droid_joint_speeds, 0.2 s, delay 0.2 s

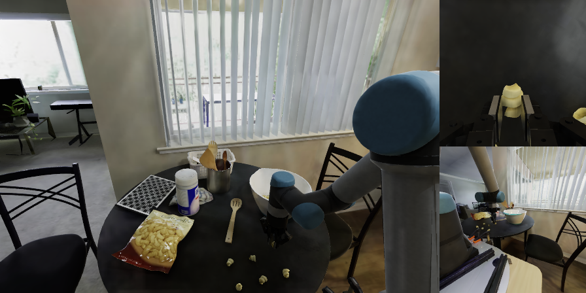R joints -176 -71 132 -152 -90 68, 419 163 66, 0 0 -100, -90 -43 0, 18. Camera -97 527 744, 88 -25 -41, -27 -96 0

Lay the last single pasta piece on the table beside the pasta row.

[0.00, 0.02, 0.00, -0.02, 0.00, 0.00, 0.79]
